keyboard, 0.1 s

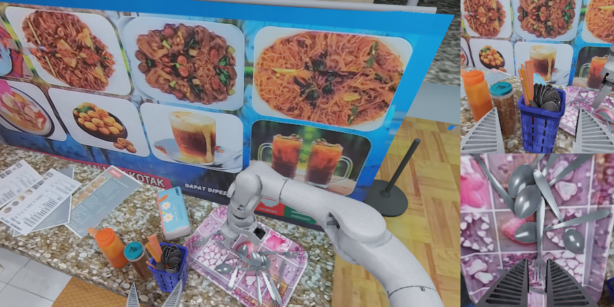R -22 962 514, -14 98 11, -60 0 -80, 28. L -229 830 313, -4 37 93, 100 -1 5, 119. Camera 1029, -2 70 71, 100 3 0

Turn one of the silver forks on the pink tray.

R> f4 w3 x1
